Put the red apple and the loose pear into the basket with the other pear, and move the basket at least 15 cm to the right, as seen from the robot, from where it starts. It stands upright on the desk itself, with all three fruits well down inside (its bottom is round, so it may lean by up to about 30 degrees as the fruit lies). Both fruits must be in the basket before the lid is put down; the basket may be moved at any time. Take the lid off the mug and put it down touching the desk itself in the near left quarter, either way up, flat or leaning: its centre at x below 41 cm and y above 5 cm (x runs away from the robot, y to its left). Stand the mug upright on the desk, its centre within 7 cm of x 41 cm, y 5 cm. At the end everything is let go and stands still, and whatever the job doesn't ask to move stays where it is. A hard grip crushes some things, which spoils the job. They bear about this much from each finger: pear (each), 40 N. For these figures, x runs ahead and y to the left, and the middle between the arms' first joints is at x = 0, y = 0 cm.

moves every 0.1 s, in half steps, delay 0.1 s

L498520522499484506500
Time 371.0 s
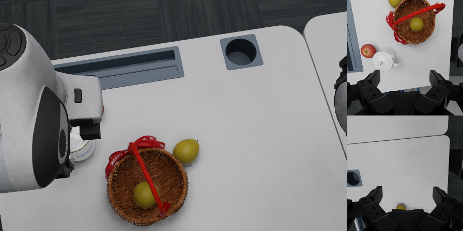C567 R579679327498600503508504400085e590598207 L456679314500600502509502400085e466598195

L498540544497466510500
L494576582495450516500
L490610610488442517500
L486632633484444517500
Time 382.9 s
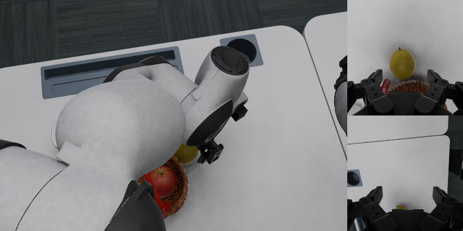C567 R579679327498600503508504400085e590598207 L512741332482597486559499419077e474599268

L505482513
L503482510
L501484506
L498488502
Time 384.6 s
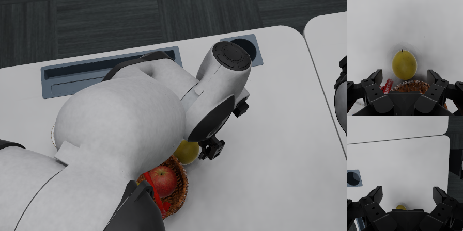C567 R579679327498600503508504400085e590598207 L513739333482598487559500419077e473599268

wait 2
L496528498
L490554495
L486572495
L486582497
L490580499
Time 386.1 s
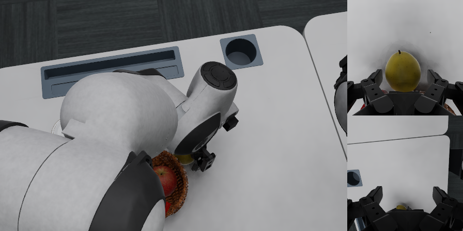C567 R579679327498600503508504400085e590598207 L509752330483598486558499419077e473604275

L507508507502500500460
L505504507500500500460
L503500506500500500460
L504500504500500500460
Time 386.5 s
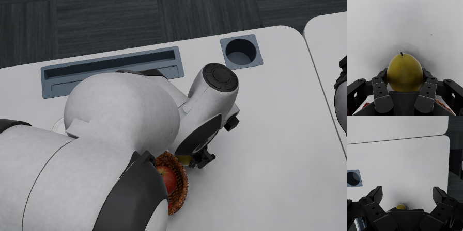C567 R579679327498600503508504400085e590598207 L510752331483598488559500419053e474604276

L504500504500500500460
L503478506500500500460
L503458506
L507428513496502504490
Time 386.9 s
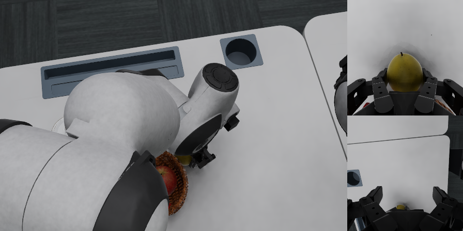C567 R579679327498600503508504400085e590598207 L510752331483598488559500419053e474604275

L509402513493504505490
L509366511485512511490
L509340511479518514490
L482336476472528523490
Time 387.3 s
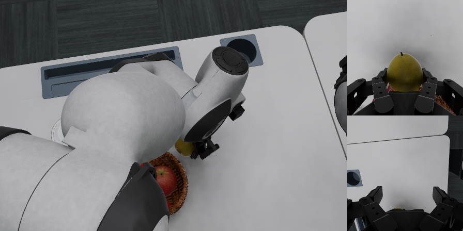C567 R579679327498600503508504400085e590598207 L511742334478596485557501418053e474601271

L459340444467534527490
L442388412465536529490
L432432393465536531490
L439472404472530523490
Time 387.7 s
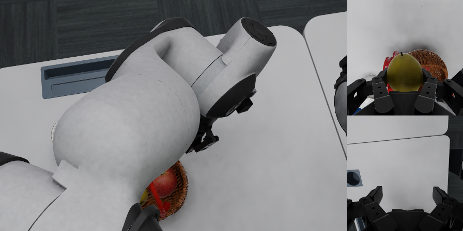C567 R579679327498600503508504400085e590598207 L505721330460589477545497411053e475597263

L445496419478526520490
L461498444485518511490
L473492463489512505490
L482484478492508501490
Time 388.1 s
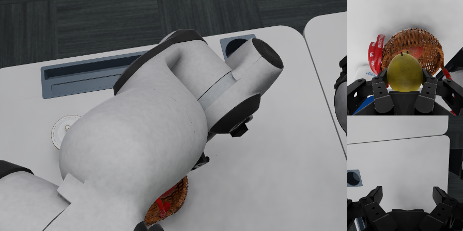C567 R579679327498600503508504400085e590598207 L499722320449582474536493407053e475596260

L485480485494508501490
L487480487494506501490
L487480487496506502490
L489482487496506500490
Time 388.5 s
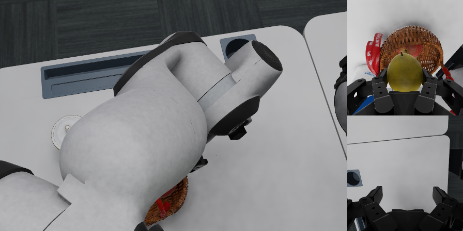C567 R579679327498600503508504400085e590598207 L498721319448581473535491407053e475596260

L493486489
L495492491
L497498494
L498502496
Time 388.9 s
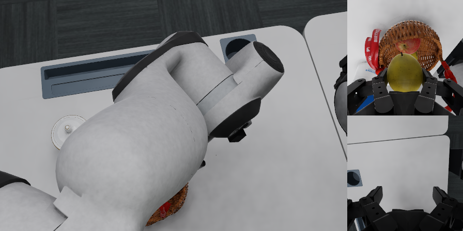C567 R579679327498600503508504400085e590598207 L497719318447581474532491406053e475595257

L502506498
L504506500
L506504501
L508504501
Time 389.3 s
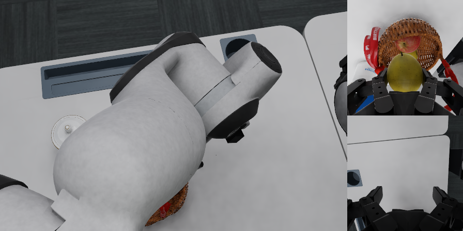C567 R579679327498600503508504400085e590598207 L496719318447581474532490406053e475594256

L508504501
L506504503
L506504503
L504504504
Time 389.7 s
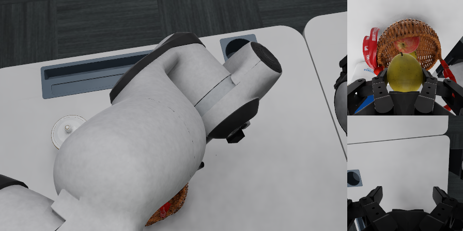C567 R579679327498600503508504400085e590598207 L497719317448581473533490406053e475594257

L504504504
L504504504
L502504502
L502502502
L490520495508498503490
L479536490515498507490
L463552485515498507490
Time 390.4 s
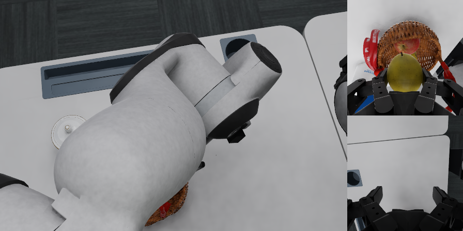C567 R579679327498600503508504400085e590598207 L497720318448582474533491406053e475595257

L450562479515498509490
L446562481511500509490
L447558485509500507490
L455546490507500507490
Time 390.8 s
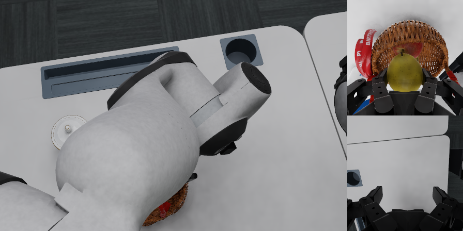C567 R579679327498600503508504400085e590598207 L493729315448582477533495406053e474595258

L462536494508500505490
L472522497507500507490
L482516500508500505490
L486514497506500505490
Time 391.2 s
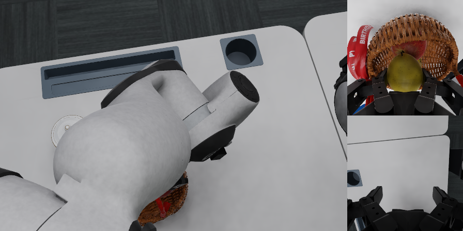C567 R579679327498600503508504400085e590598207 L489733314447582477534495406053e474595259

L488514497506500505490
L488514497506500505514
L488514497506500505513
L490514495506500503513
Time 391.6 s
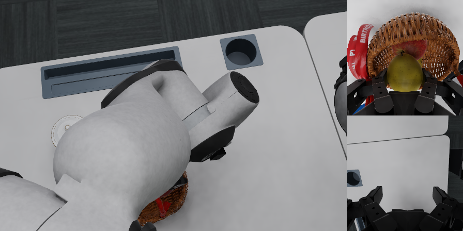C567 R579679327498600503508504400085e590598207 L488733314446581478534496406056e474595259

L492512495504500502508
L494502497
L500494504
L503490506
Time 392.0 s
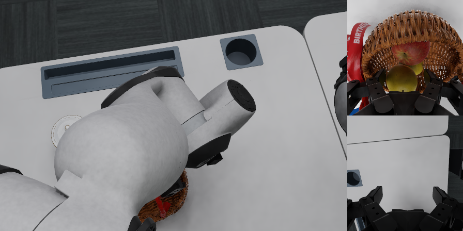C567 R579679327498600503508504400085e590598207 L487736313446581478534498406066e474596260

L503490506
L503490506
L503490506
L502490504
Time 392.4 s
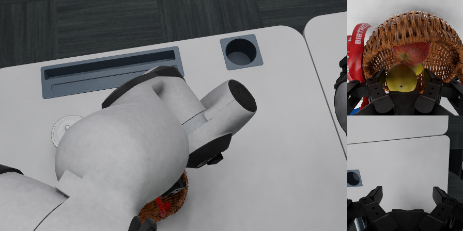C567 R579679327498600503508504400085e590598207 L487735313446581479534498406066e474596260

L511472507
L523452508
L543422516
L563398518498496498500
